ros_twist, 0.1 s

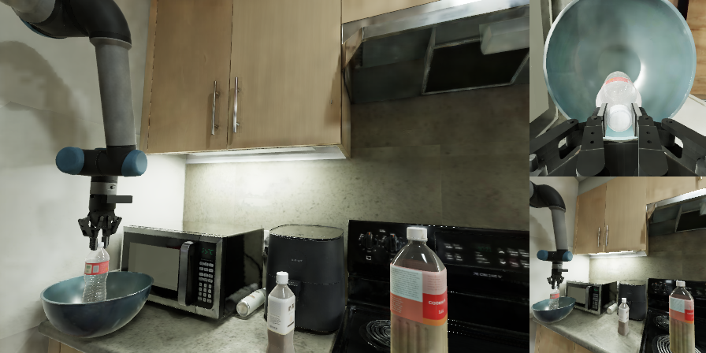R 560 305 250, 0 0 -100, -100 0 0, 26. Camera -27 -488 412, 93 37 8, 36 -93 3

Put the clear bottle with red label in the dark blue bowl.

twist: {linear: {x: -0.004, y: 0.005, z: -0.023}, angular: {x: 0.00, y: 0.00, z: 0.00}}
gripper: {position: 0.000}
